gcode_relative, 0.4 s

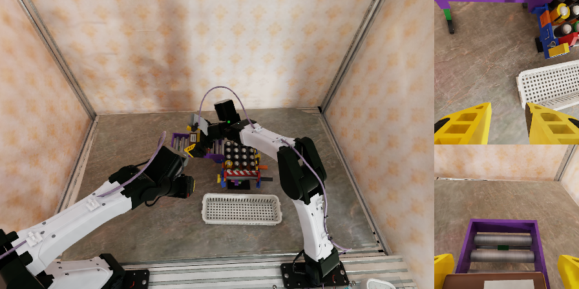R 437 85 172, 9 91 -41, 99 -6 9, 92. L 243 95 180, 46 -32 -83, -27 -94 21, 32. Camera -119 16 833, 62 -4 -78, -5 -100 2

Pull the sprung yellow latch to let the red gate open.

T1 G91 G1 X-0.6 Y-16.6 Z4.8 A-0.3 B0.2 C-0.1 S93.0
T2 G91 G1 X0.0 Y0.0 Z0.0 A0.0 B0.0 C0.0 S31.8
